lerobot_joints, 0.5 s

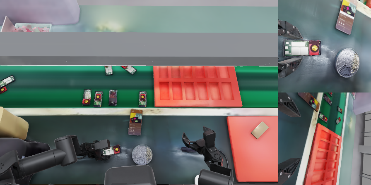R joints 26 -11 -31 -155 -3 71 42, 369 -325 190, 78 23 -59, 27 -96 -2, 108. L joints -53 69 -89 -131 38 44 -15, 281 140 16, 10 -46 -88, -98 -20 0, 57. Camera 67 -26 1334, 41 -1 -91, 0 -100 1
{"right_j1.pos": 25.8, "right_j2.pos": -10.8, "right_j3.pos": -30.8, "right_j4.pos": -155.4, "right_j5.pos": -2.7, "right_j6.pos": 71.2, "right_j7.pos": 42.4, "right_grip.pos": 100, "left_j1.pos": -52.7, "left_j2.pos": 69.4, "left_j3.pos": -89.2, "left_j4.pos": -130.9, "left_j5.pos": 37.8, "left_j6.pos": 43.8, "left_j7.pos": -15.0, "left_grip.pos": 52}

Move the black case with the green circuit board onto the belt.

{"right_j1.pos": 25.8, "right_j2.pos": -10.8, "right_j3.pos": -30.8, "right_j4.pos": -155.4, "right_j5.pos": -2.7, "right_j6.pos": 71.2, "right_j7.pos": 42.4, "right_grip.pos": 100, "left_j1.pos": -52.7, "left_j2.pos": 69.4, "left_j3.pos": -89.2, "left_j4.pos": -130.7, "left_j5.pos": 37.7, "left_j6.pos": 43.7, "left_j7.pos": -15.1, "left_grip.pos": 36}
